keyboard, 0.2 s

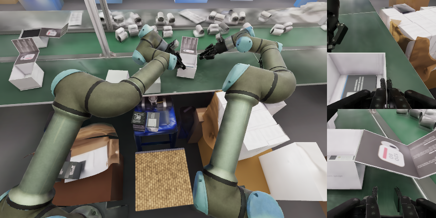R 293 684 856, -75 65 12, 16 0 99, 30. L 149 645 698, 76 64 -12, -16 0 -99, 4. Camera 737, 3 86 52, 100 -4 0

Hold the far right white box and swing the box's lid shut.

R> s1 L> x4
